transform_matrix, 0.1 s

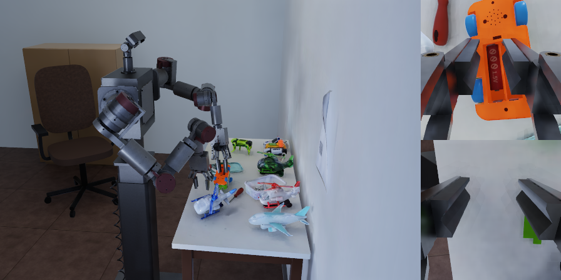R 304 -143 50, 4 31 -95, 99 -14 -1, 42. L 391 -43 94, 15 -26 -95, -93 29 -22, 21. Camera 515 -1774 879, -10 93 -34, 99 11 0
right matrix: 0.138 0.990 0.040 0.304 0.941 -0.144 0.308 -0.143 0.310 -0.005 -0.951 0.050; gripper: 0.042
left matrix: -0.339 -0.930 0.145 0.391 -0.920 0.295 -0.259 -0.043 0.198 -0.221 -0.955 0.094; gripper: 0.021

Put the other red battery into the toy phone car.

right matrix: 0.141 0.989 0.042 0.306 0.941 -0.147 0.305 -0.145 0.308 -0.004 -0.951 0.050; gripper: 0.043
left matrix: -0.339 -0.929 0.145 0.392 -0.919 0.295 -0.261 -0.043 0.200 -0.222 -0.954 0.097; gripper: 0.028
